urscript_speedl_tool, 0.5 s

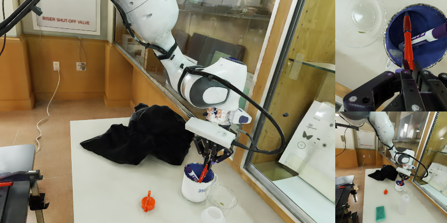R 188 443 598, 0 100 0, -81 0 58, 10. Camera 545, 5 41 91, 99 -12 0

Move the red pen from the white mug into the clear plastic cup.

speedl(in_tool([-0.022, -0.002, -0.120, 0.00, 0.00, 0.03]), a=5)
rq_move(255)
